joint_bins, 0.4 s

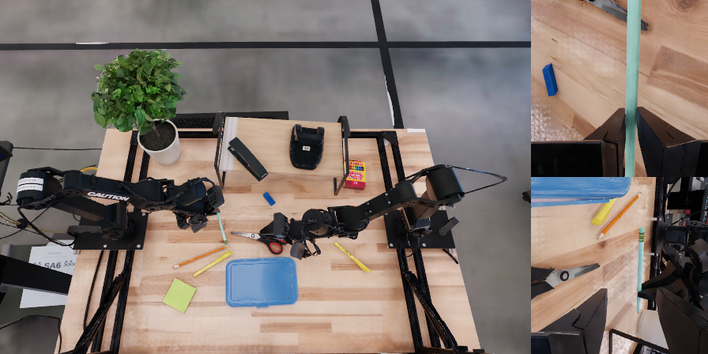R joints 9 100 41 33 8 -86, -36 -3 112, 2 89 -46, 0 46 89, 32. L joints 10 73 29 -9 0 80, 50 161 67, 10 -57 -81, -30 76 -57, 6. Camera -291 14 1051, 42 -1 -91, -1 -100 1

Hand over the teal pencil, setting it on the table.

128 128 128 128 128 128 102 122 138 127 157 127 134 0
